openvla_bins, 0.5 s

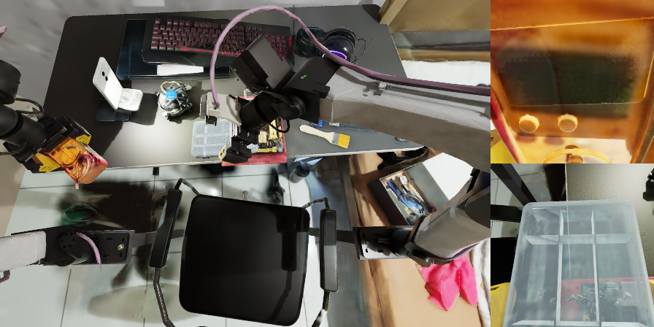R -51 -65 465, -67 30 68, -4 -93 37, 92. L -435 -30 482, 0 31 95, 65 -72 23, 74. Camera 547, 1 -29 -96

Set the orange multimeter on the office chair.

174 132 121 128 133 143 141 144 131 124 127 138 160 91
